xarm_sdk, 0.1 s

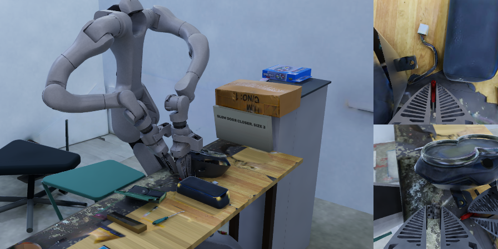R 237 -99 23, 32 37 -87, 82 -57 6, 32. L 319 -156 19, 8 5 -100, -22 -97 -6, 9. Camera 882 -1666 849, -33 88 -34, 94 35 0
right.set_servo_cartesian([237.2, -99.0, 22.7, 176.4, -28.9, 57.2])
right.set_gripper_position(226)
left.set_servo_cartesian([318.9, -156.1, 18.8, -176.3, -4.0, -13.2])
left.set_gripper_position(61)

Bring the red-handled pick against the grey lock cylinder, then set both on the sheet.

right.set_servo_cartesian([236.9, -99.5, 23.7, 176.5, -29.0, 57.1])
right.set_gripper_position(0)
left.set_servo_cartesian([318.9, -156.1, 18.8, -176.4, -4.0, -13.1])
left.set_gripper_position(0)
